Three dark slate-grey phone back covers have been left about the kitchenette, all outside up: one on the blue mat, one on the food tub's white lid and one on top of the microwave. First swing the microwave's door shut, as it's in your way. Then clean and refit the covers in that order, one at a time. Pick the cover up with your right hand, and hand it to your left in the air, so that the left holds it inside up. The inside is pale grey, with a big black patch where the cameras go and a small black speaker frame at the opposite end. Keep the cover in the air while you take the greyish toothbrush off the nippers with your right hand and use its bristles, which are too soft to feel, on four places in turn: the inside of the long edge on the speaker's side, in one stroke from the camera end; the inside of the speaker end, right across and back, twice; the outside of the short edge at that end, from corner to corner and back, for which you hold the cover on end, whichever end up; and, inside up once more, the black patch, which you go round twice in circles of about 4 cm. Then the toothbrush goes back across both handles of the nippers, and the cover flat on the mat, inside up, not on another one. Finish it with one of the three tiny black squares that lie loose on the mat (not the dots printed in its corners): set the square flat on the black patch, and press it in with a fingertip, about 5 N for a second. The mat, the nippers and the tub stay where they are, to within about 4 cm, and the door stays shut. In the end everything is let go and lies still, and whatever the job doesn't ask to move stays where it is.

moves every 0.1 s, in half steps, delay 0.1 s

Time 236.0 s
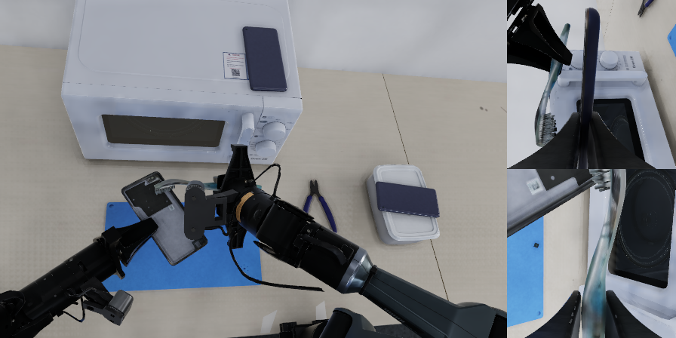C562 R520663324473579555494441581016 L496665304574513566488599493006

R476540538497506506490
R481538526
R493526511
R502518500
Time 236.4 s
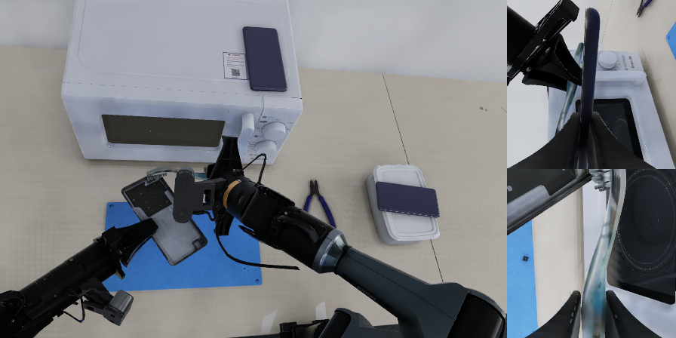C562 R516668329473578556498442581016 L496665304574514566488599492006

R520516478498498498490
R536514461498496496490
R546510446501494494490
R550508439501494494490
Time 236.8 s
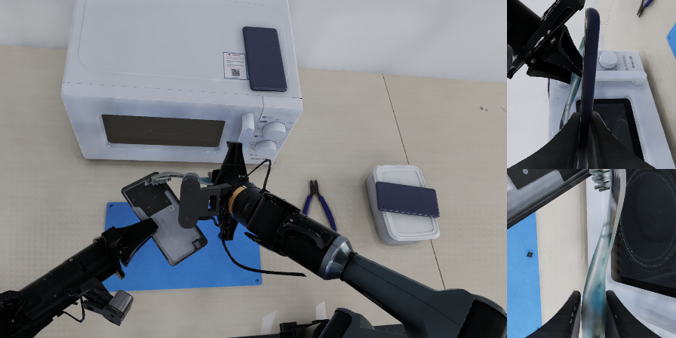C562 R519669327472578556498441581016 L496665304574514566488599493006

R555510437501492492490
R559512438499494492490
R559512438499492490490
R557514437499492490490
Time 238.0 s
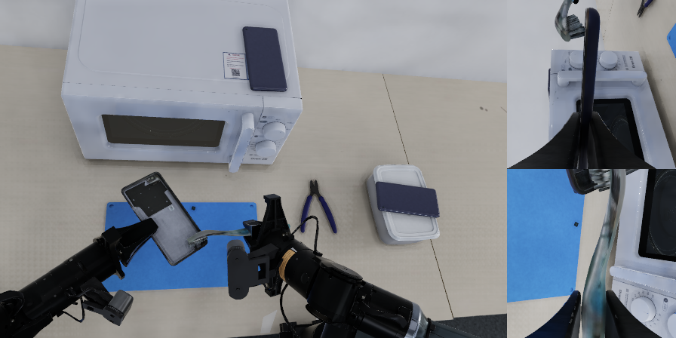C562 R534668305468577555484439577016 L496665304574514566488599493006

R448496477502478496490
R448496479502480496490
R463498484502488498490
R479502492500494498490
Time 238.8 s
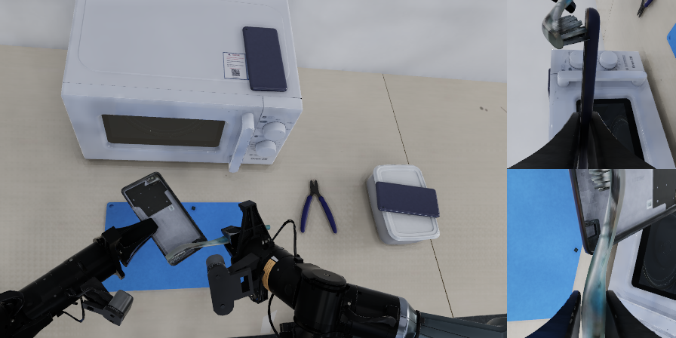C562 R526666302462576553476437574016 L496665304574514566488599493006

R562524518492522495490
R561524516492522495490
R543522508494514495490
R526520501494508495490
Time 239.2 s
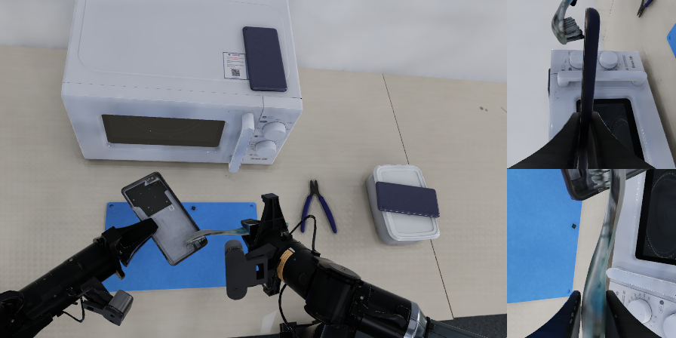C562 R534667305468577555484438577016 L496665304574514566488599493006

R503516492496498496490
R487512485496492496490
R466508476498484496490
R449502473500478496490
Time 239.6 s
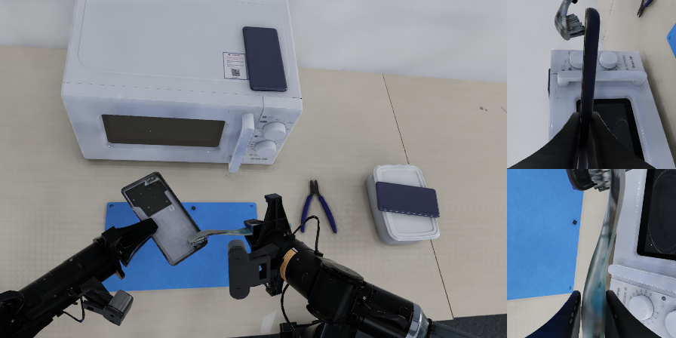C562 R534667305468577555484438577016 L496665304574514566488599493006

R444498474502478498490
R446496478502480498490
R465500486500488498490
R479502492500494498490
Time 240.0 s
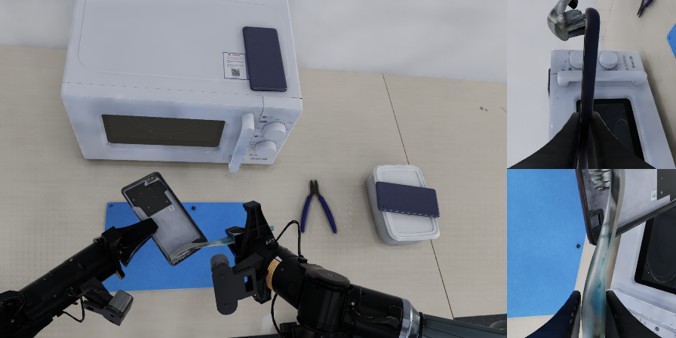C562 R526666301462577552475438574016 L496665304574514566488599493006

R500506502500502498490
R517508508498506498490
R540514518496514498490
R558522524494522495490
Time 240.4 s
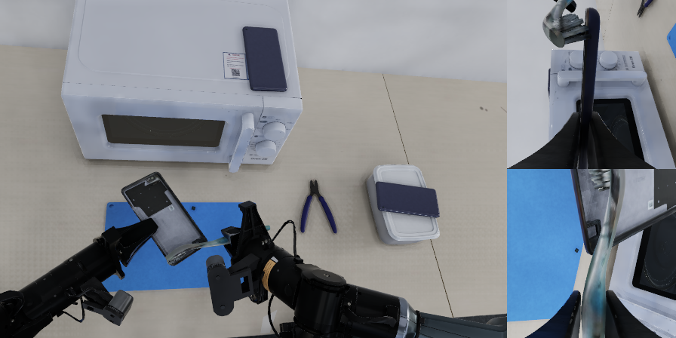C562 R525666301462576552475437574016 L496665304574514566488599493006

R562524520494522497490
R559524514492522497490
R540520506494514497490
R522518500494506495490
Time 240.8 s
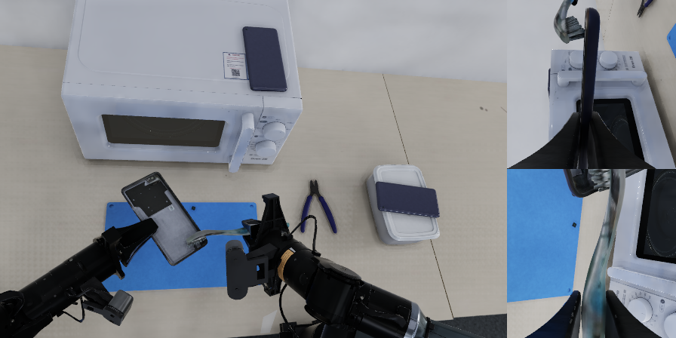C562 R535667306469577556485438577016 L496665304574514566488599493006

R512486497496502496490
R510456497
R508446497
R496438498498498500490 L500500500474496475495
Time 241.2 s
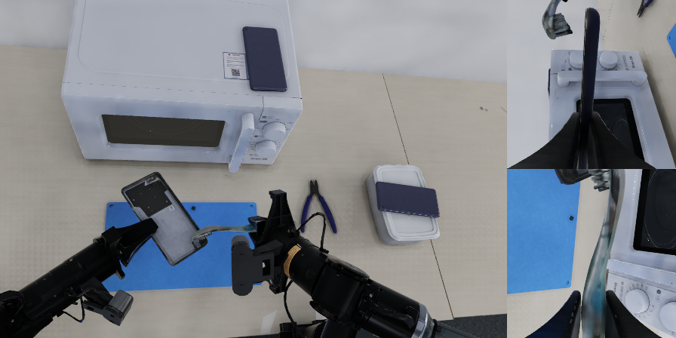C562 R536663306470577556486439578016 L496665304574514566488599493006

R486436501 L500500500449492453495
R482440500496496498490 L500500500439492446495
R467448505498494498490 L502500498432490439495
R453460505496492496490 L502500498430490437495
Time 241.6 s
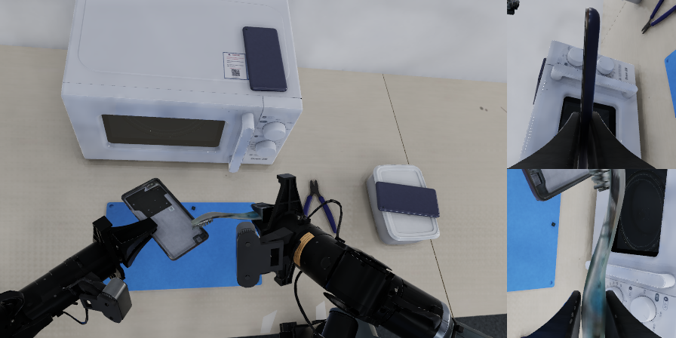C562 R534650307468575557487437576016 L496665304574514566511594469006

R447468507496492496490 L500500500434490439495
R449482507496494498490 L502502498439492444495
R453494505496494498490 L500500498445492450495
R459502504496496496490 L502500498452492455495
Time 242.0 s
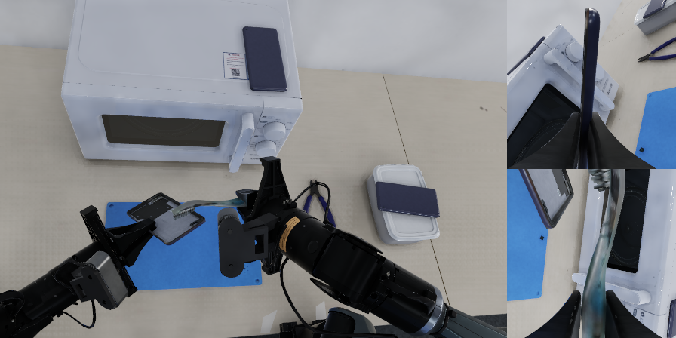C562 R526643309466575556484436576016 L496665304574514566541569440006

R464502502498496498490 L502502498459494464495
R468504501 L502500498467496470495
R478502502 L500500500478496478495
R479502504 L500500500473496473495
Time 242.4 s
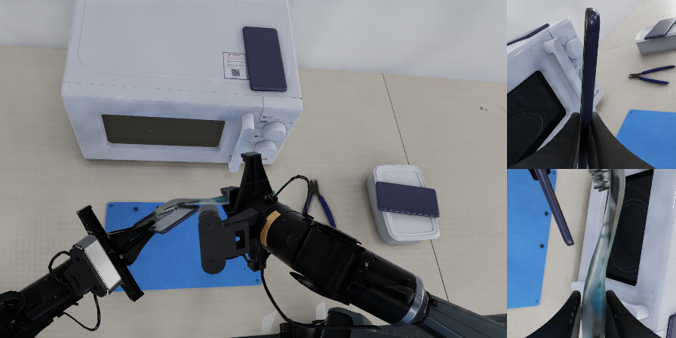C562 R521643310466577555482438576016 L497665304574514566554545429006

R479504506500498500490 L500500498463494466495
R477506506 L500502498456494459495
R475506506500496500490 L500502498452492457495
R479504506 L500500498463494466495
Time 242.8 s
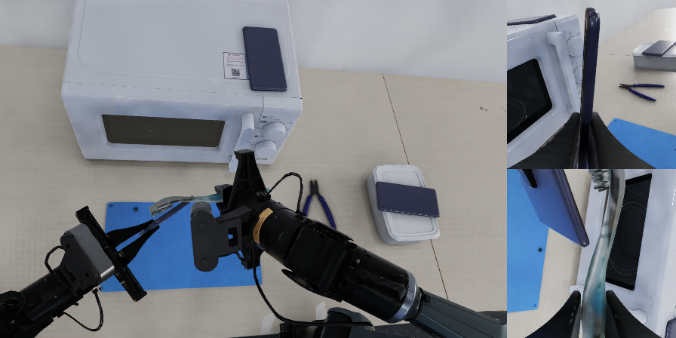C562 R519643310466577555482438576016 L497665304574514566563520425006

R483504504 L500500498478496480495
R490504501 L500500500491498491495
R492506501
R492506501
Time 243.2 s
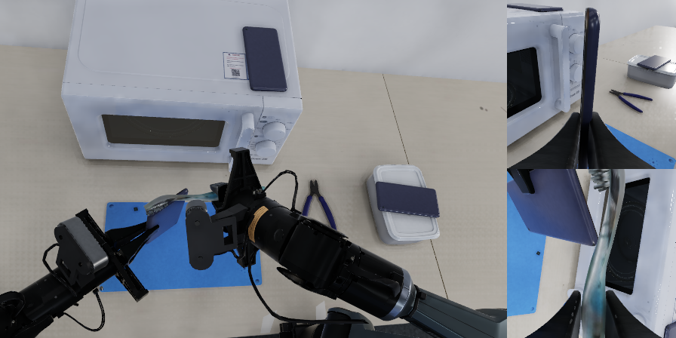C562 R517643311465576555482437576016 L497665304574514566566504425006

R492506501
R492504499
R496502500
hold
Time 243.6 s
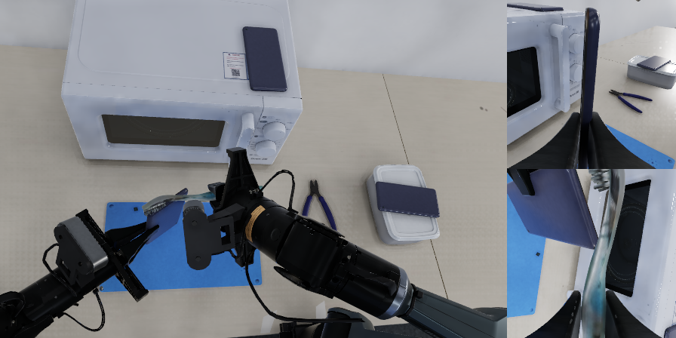C562 R517643311465576554481437576016 L497665304574514566566503425006

hold
hold
hold
hold
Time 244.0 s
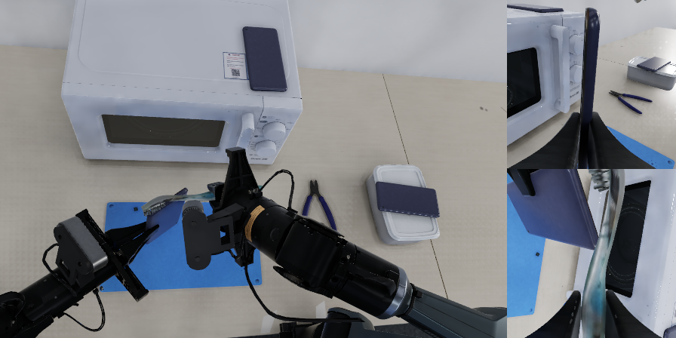C562 R516643311465576554480437575016 L497665304574513566566503425006

hold
R496516498502500500490
R492530497
R494538497
R498538500
R506526505
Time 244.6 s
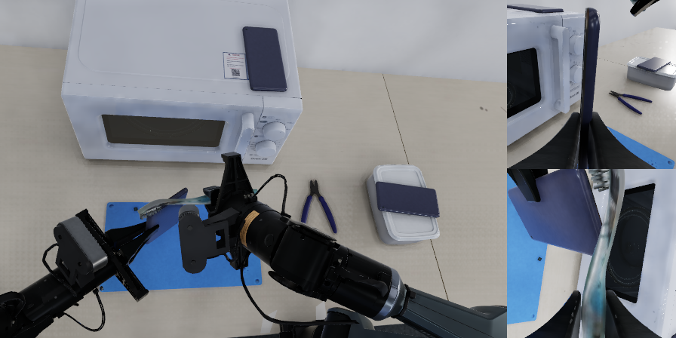C562 R515646310464576554481437575016 L497665304574513566566503425006

R513516507502504498490
R532510517502510498490
R553510528500518498490
R567508535500524498490
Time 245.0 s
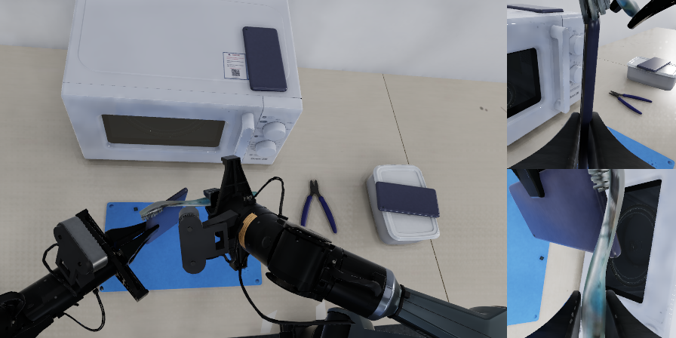C562 R517649312466576555482437576016 L497665304574513566566503425006

R571506533500526498490
R560508524500520496490
R549508517498516496490
R533508507498510496490
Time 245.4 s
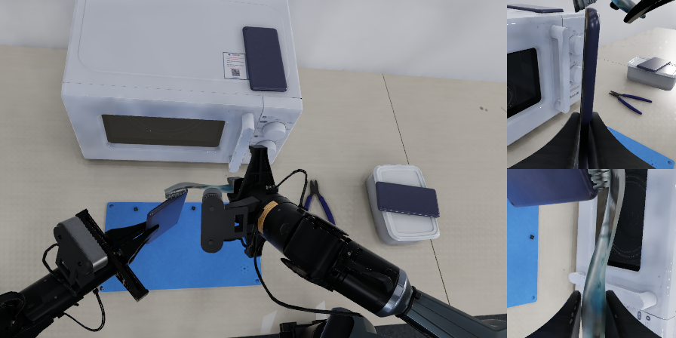C562 R525649317472576559492437577016 L497665304574513566566503425006

R524508500498506496490
R509508491498500496490
R497508486498494496490
R478506476500488498490
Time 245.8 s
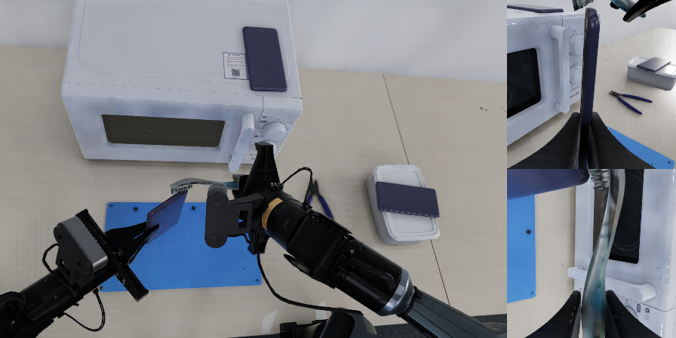C562 R527649318473575560494437577016 L497665304574513566566503425006

R461504468500482498490
R451502465500480498490
R449500469502480498490
R462496480502486498490
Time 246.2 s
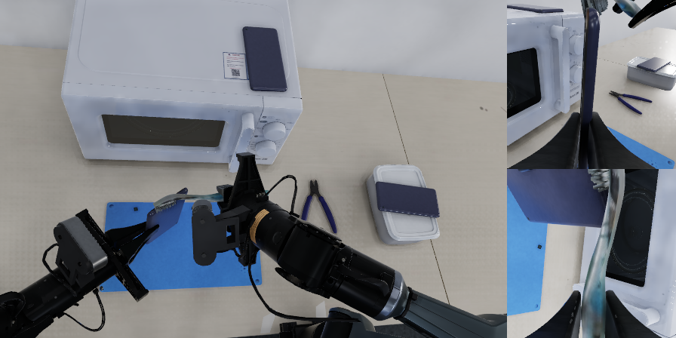C562 R519650312467576556484437576016 L497665304574513566566503425006

R477496490502492498490
R492480499 L500500500533506530495
R502464502 L500500500566510559495
R509478511502504496490 L500500500592514582495
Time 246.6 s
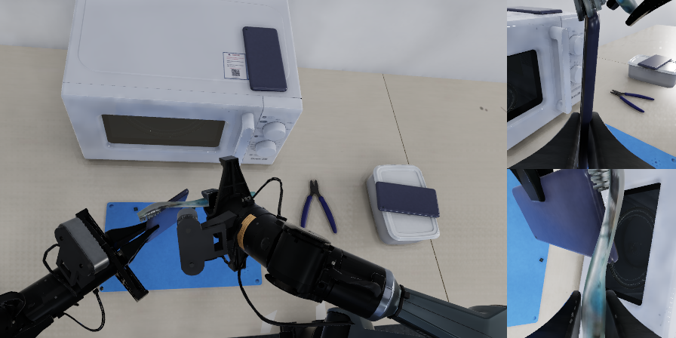C562 R515648311464575555481437575016 L497665304574513566565513425006

R512504517499506494490 L500500500601516591495
R514536522497510492490 L500502500603516593495
R515552528497510492490 L498502500603516595495
R513568527497510492490 L498502500603516595495
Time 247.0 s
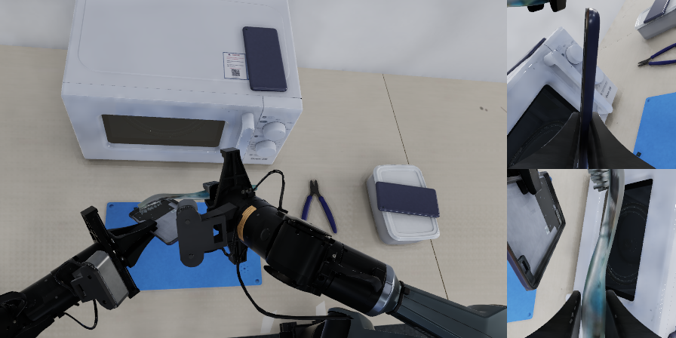C562 R515646313466576556481437575016 L497665304574513566540570441006

R513578529497512492490 L498502500603516593495
R511582525499512494490 L498502500568510563495
R510584521499510494490 L498502500535506534495
R509566515500506496490 L498502500511502513495
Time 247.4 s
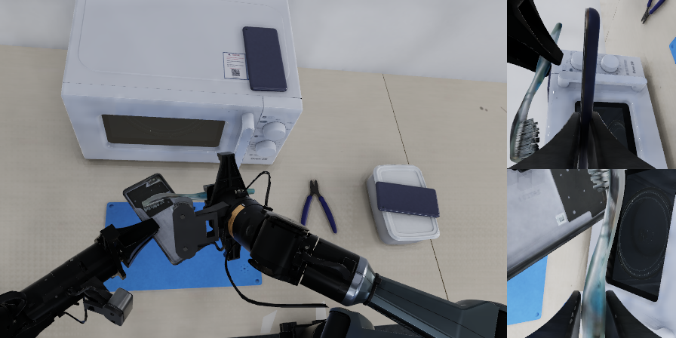C562 R516660317472578555483439578016 L497665304574512566493599490006

R507546509 L498502500504502504495
R490522503502498498490 L498502500
R474508499502496498490
R465502508
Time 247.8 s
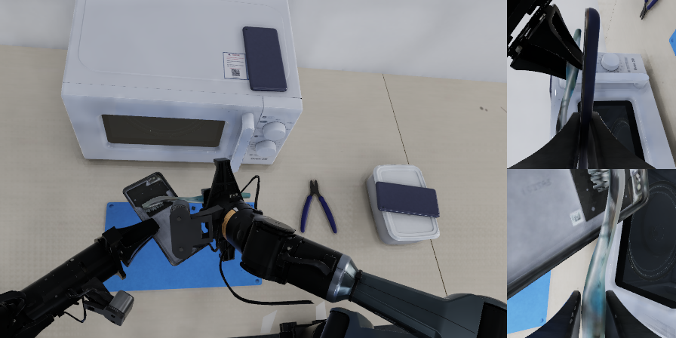C562 R515667318473579555484440578016 L497665304574513566490599493006

R460496518
R471494529502502500490
R480496536502506500490
R502500538502508500490
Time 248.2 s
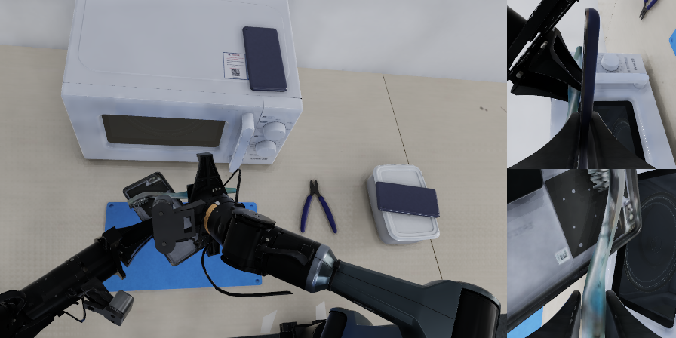C562 R509667321473579555483440578016 L497665304574513566489599493006

R518502538500512498490
R535504528500512498490
R545504517500512498490
R551506497500508498490
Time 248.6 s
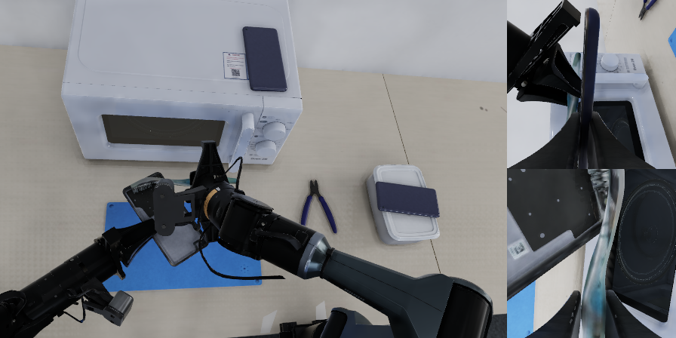C562 R511667326476579557487440579016 L497665304574513566489599493006

R552506483
R541504470500500498490
R532502465500496500490
R512500463500492500490
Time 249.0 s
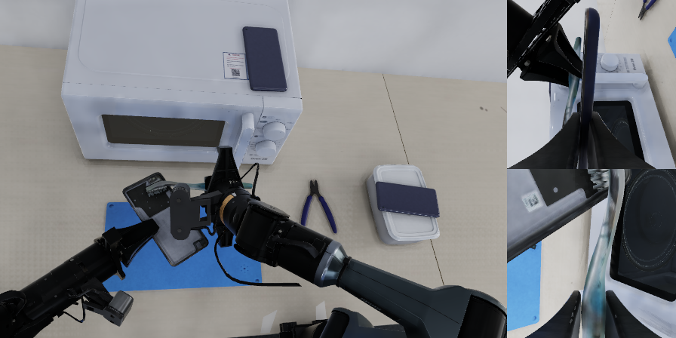C562 R517667324477579557489440579016 L497665304574513566489599493006

R496500463502490498490
R479498472502488498490
R472498481500490498490
R472496501
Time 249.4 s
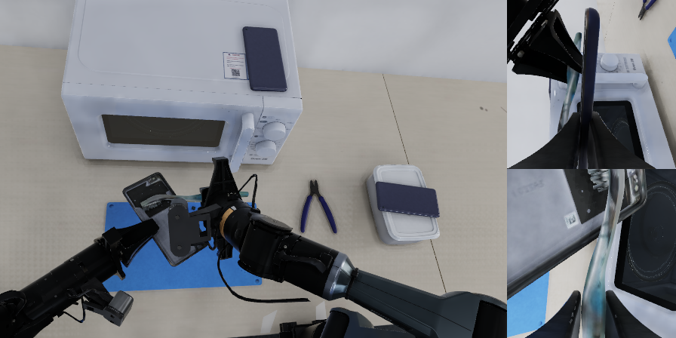C562 R515667319473578556484439578016 L497665304574513566489599493006

R466496515
R475498528502504498490
R486502535500508498490
R504504537500510498490
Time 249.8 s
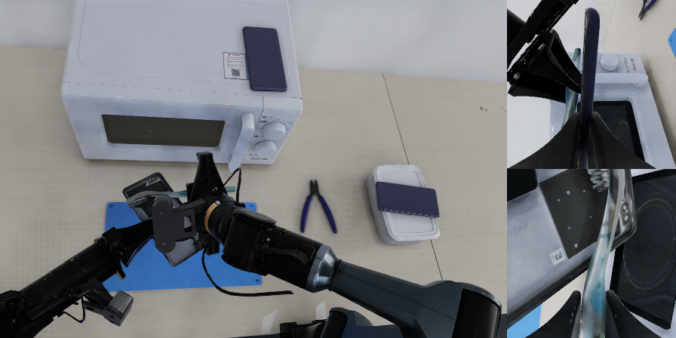C562 R509666321472579555483439578016 L497665304574513566489599493006

R520502538500512498490
R536504526500512498490
R545504515500512498490
R549506497498508498490
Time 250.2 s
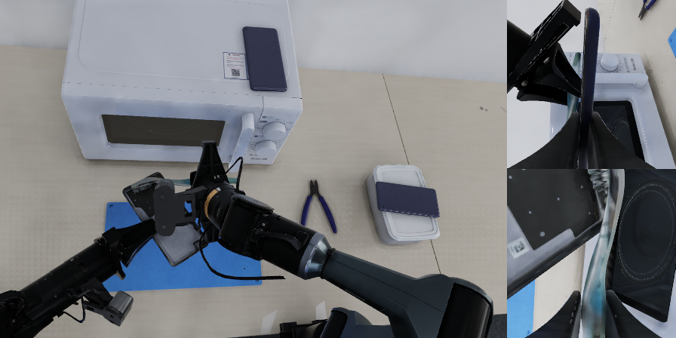C562 R511667326476579557487439579016 L497665304574513566489599493006

R552506483498506498490
R543504470500500498490
R534504463500496498490
R514502461500492498490
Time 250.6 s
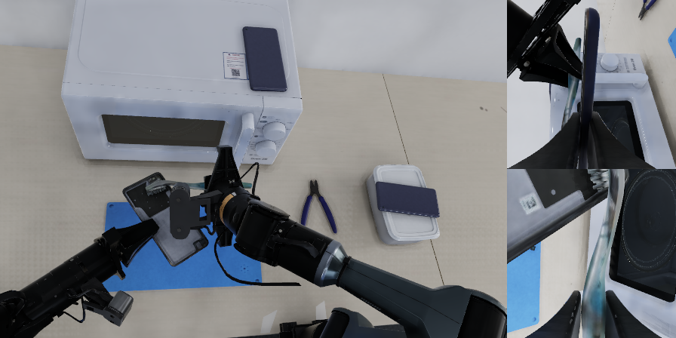C562 R517667324477579557489440579016 L497665304574513566489599493006

R498500464502490498490
R483498474502490498490
R476498483502492498490
R472496501502496496490
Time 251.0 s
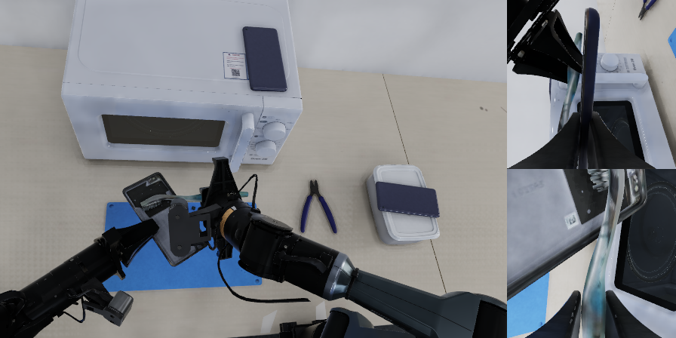C562 R514667319472578556484439578016 L497665304574513566489599493006

R466496517
R477482524
R490474521
R502476516500504496490
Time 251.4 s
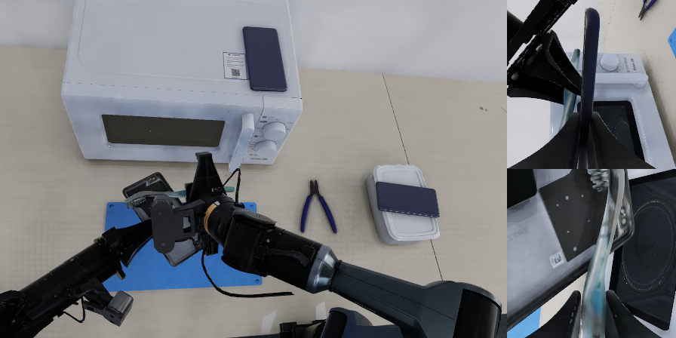C562 R508665320471578556483438577016 L497665304574513566489599493006

R511480509498506496490
R518484506498506496490
R518484504498506498490
R518484504
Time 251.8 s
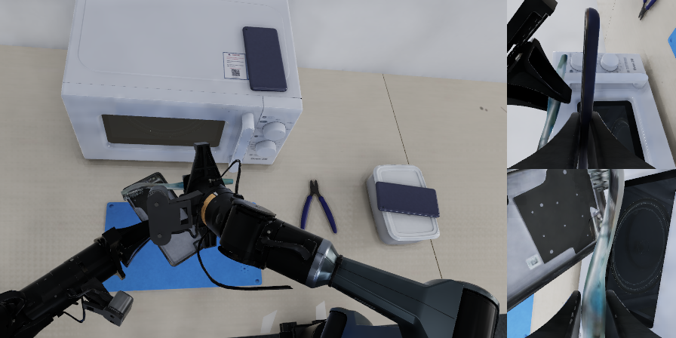C562 R507661322471578556483438577016 L497665304574513566489599493006

R518482504
R518480502
R518480502
R516484502
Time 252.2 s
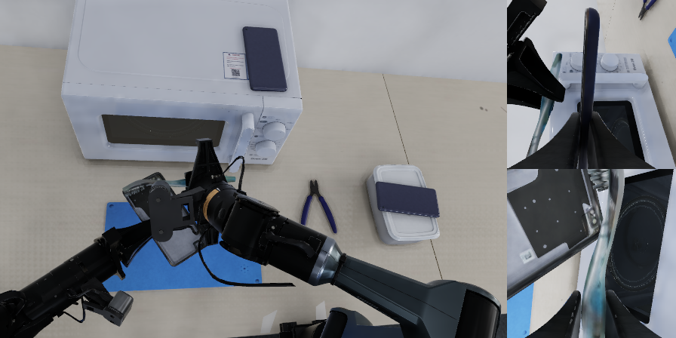C562 R508659322472578556484439577016 L497665304574513566489599493006

R514490501
R514494499
R514494499
R514494499
R514494499
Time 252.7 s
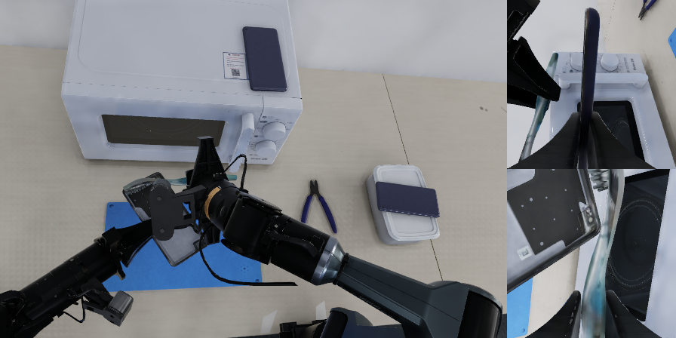C562 R508658322472578556484439577016 L497665304574513566489599493006

R510496501
R506498501
hold
hold
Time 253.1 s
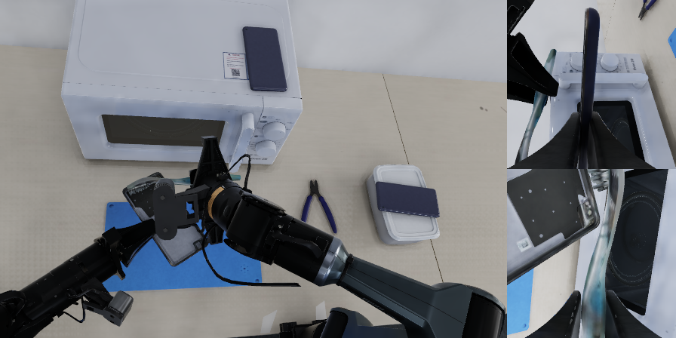C562 R510657322473578556484439578016 L497665304574513566489599493006

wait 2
R515502508496504502490 L512510503498504504495
R531504513492506501490 L524520504497510508495
R550510519488508501490 L543536508495518514495
R562516522486508499490 L559548512492524517495
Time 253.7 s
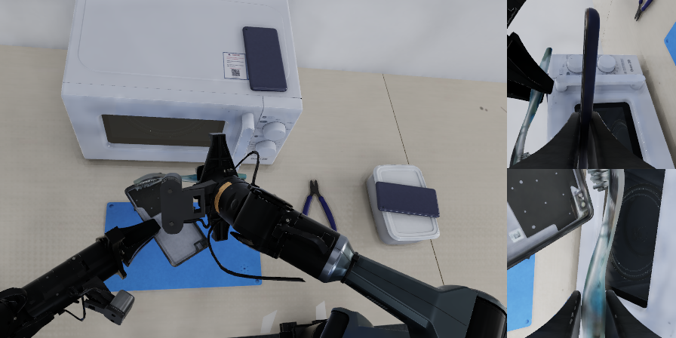C562 R513657324474579555488441580016 L498667304576515564486599493006

R572526519482508496490 L567558515490526519495
R575534516482508496490 L569562515488528521495
R575544510481506494490 L567564515488530521495
R574550506479504492490 L565564515488530521495
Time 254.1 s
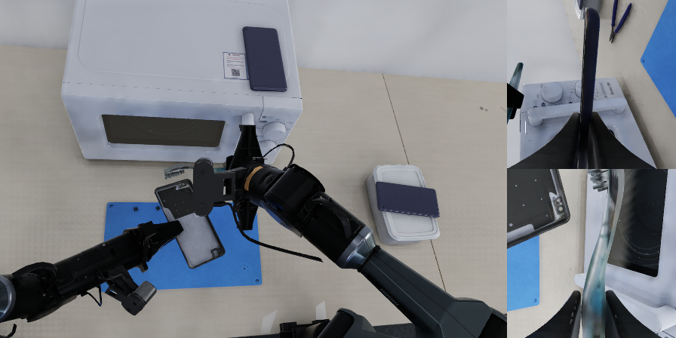C562 R525660328478584549492448585016 L508676307582527551474596492006

R570558503479502490490 L565566513488530519495
R568562499479500488490 L565566515490530519495
R567566495477500488490 L563566514490530521495
R565570493477500488490 L561566514490530521495
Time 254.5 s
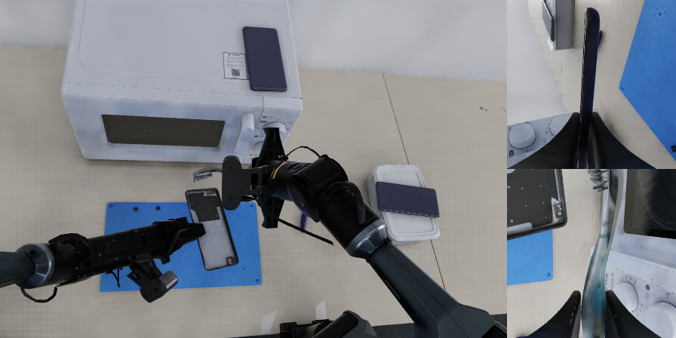C562 R537667330483589542492457590016 L519686309586538534462592493006

R565574493475500487490 L559568514490528521495
R565574493475500487490 L557570514490528521495
R565574493477500490490 L549574513492522519495
R567572493477500490490 L539576512494518516495
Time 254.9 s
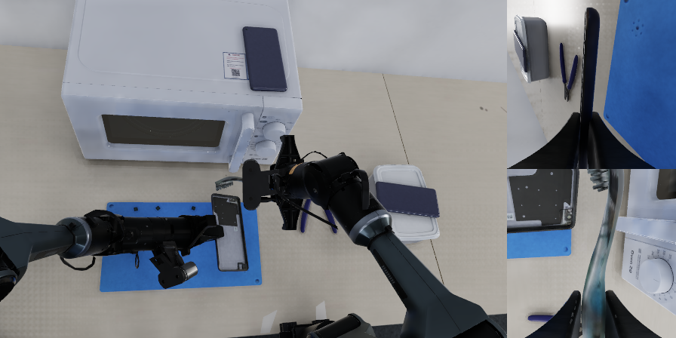C562 R549676330489594532491467594016 L529696311585549518450587497006

R567572493477500492490 L525574509495512512495
R567570495477498492490 L516568506495506508495
R565570497479498492490 L508552505
R565568497479498492490 L506538503
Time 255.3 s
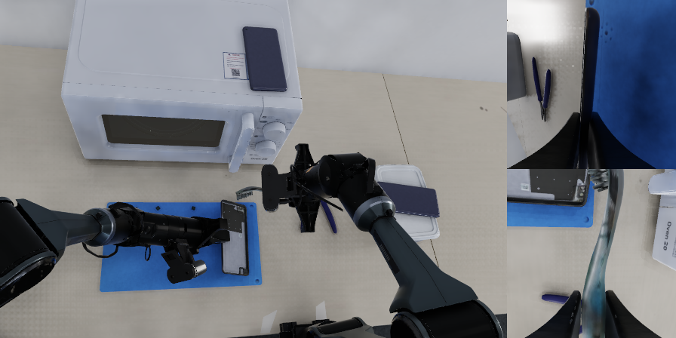C562 R560685330494598521490479597016 L532707312582555511444583499006

R565568497479498494490 L506518505
R564568499479498494490 L508508505
R564568499479498494490 L506508505
R564564503481498494490 L506506503
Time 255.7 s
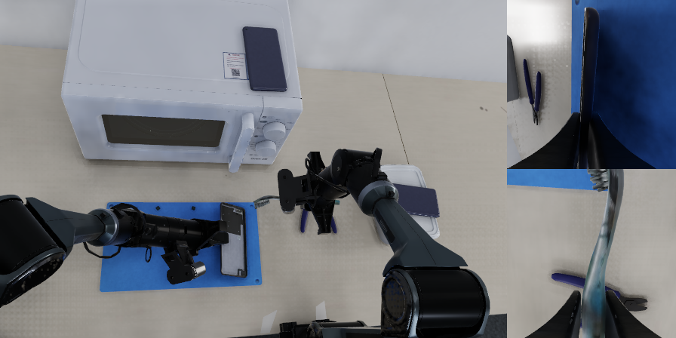C562 R571695330497600509490491599016 L532710312582556510444583499006

R566562507482498494490 L506506503
R565558509484498494490 L506506503
R546544505488496495490 L504506502
R536542502490496495490 L502506502
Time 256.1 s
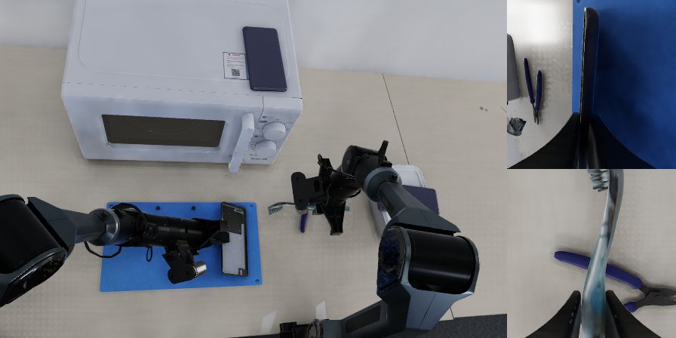C562 R581704331499600499491501600016 L533710312583555511445583499006

R528544501492496497490 L500504500
R528546501492496497490 L498504500
R520534502494496497490 L498504500
R514530501 L498504500
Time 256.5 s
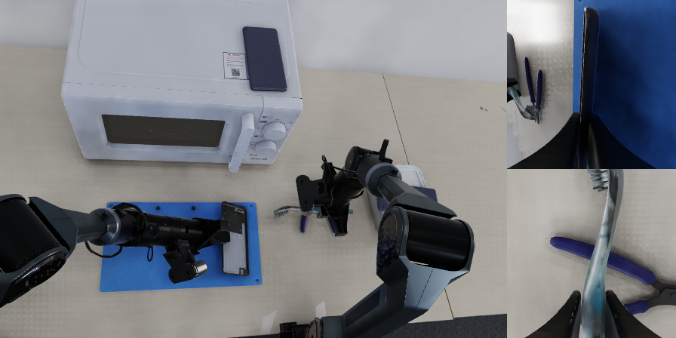C562 R585710331500600495490505599016 L533710313583555511445584498006

R508530499 L498504500
R506530499 L498504500
R506530497
R505530492
